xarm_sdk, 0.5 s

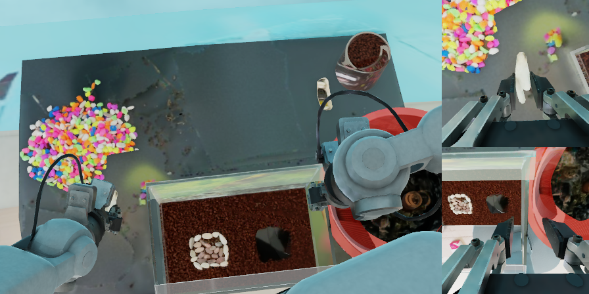R 203 -137 225, -4 1 -100, -26 -97 0, 40. L 374 225 38, 29 -19 -94, -56 -83 0, 19. Camera 109 97 1338, 22 -9 -97, -37 -93 0
right.set_servo_cartesian([203.3, -136.8, 224.8, 179.9, 2.1, -15.0])
right.set_gripper_position(335)
left.set_servo_cartesian([374.0, 224.7, 38.2, -179.8, -20.3, -34.3])
left.set_gripper_position(158)

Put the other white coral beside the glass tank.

right.set_servo_cartesian([203.5, -137.0, 224.9, 179.9, 2.2, -15.0])
right.set_gripper_position(337)
left.set_servo_cartesian([371.3, 224.2, 18.7, -180.0, -20.2, -34.6])
left.set_gripper_position(0)
